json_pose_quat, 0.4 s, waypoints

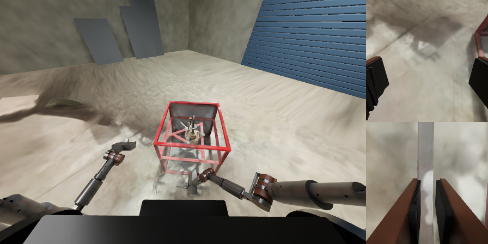R 388 -32 109, 3 34 -94, 100 -8 0, 12. L 668 469 349, 75 3 -66, 2 -100 -2, 72. Base. Camera 154 0 1112, 71 1 -70, 1 -100 0
{"right": {"position": [0.388, -0.032, 0.109], "rotation": [0.117, -0.722, -0.670, -0.128], "gripper": 0.012}, "left": {"position": [0.668, 0.469, 0.349], "rotation": [0.016, -0.911, -0.005, -0.412], "gripper": 0.072}, "base": [0.000, 0.000, 0.000]}

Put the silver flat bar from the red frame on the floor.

{"right": {"position": [0.389, -0.032, 0.075], "gripper": 0.000}, "left": {"position": [0.668, 0.469, 0.315], "rotation": [0.015, -0.911, -0.005, -0.412]}}
